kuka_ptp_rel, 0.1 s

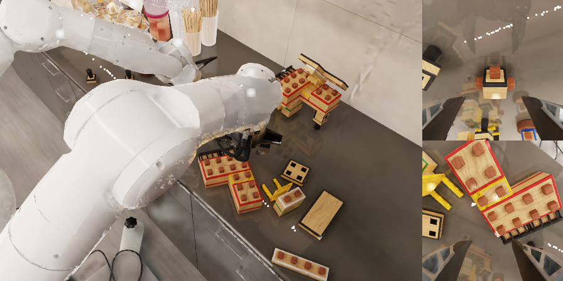R joints 44 -82 -75 -77 -42 -41 -21, 545 -139 132, 21 14 -97, -52 85 1, 44. L joints -19 -77 51 -64 35 -29 -13, 640 74 55, 47 -17 -87, 33 94 -1, 65. Camera 133 -458 807, 42 46 -78, 74 -67 0

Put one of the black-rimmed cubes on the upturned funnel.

R: GRIP(44.2)
L: PTP_REL {A1 0.71, A2 -0.32, A3 0.09, A4 0.77, A5 0.18, A6 0.10, A7 0.26}
L: GRIP(66.3)
